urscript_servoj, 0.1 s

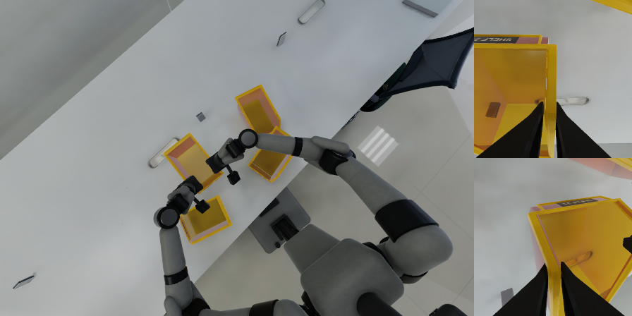R joints -45 10 -48 -76 -56 -45 -57, 483 120 183, 10 41 -91, -6 91 41, 14. L joints -34 57 -30 -103 -63 -58 -57, 476 252 183, 27 1 -96, -7 100 -1, 13. Camera 378 74 965, 9 -7 -99, -58 -81 0
servoj([-0.7885, 0.1719, -0.8379, -1.3180, -0.9770, -0.7913, -0.9915]) # right
rq_move(215) # right
servoj([-0.5910, 0.9904, -0.5278, -1.8029, -1.0985, -1.0165, -1.0001]) # left
rq_move(218) # left

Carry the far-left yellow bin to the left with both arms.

servoj([-0.7438, 0.0412, -0.8895, -1.3153, -0.9992, -0.5723, -1.0686]) # right
rq_move(255) # right
servoj([-0.5502, 0.9567, -0.3782, -1.6760, -1.4632, -1.2562, -0.6308]) # left
rq_move(255) # left
